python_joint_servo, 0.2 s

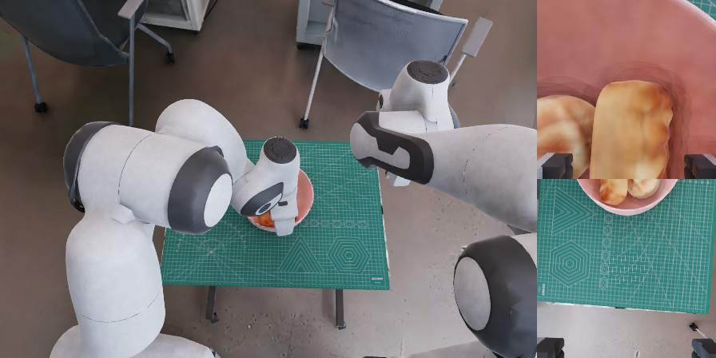R joints 13 -2 -8 -140 0 138 -45, 476 -205 271, 0 0 -100, 100 10 0, 77. L joints -6 26 -16 -139 27 164 77, 424 38 84, 1 0 -100, -98 -20 -1, 69. Camera -40 42 1120, 46 2 -89, 5 -100 0
right.servo_j([0.226, -0.034, -0.132, -2.439, -0.008, 2.404, -0.782])
right.gripper.move(0.077)
left.servo_j([-0.105, 0.462, -0.280, -2.433, 0.465, 2.859, 1.346])
left.gripper.move(0.069)

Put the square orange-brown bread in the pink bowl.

right.gripper.move(0.078)
left.servo_j([-0.021, 0.339, -0.386, -2.473, 0.359, 2.770, 1.429])
left.gripper.move(0.068)
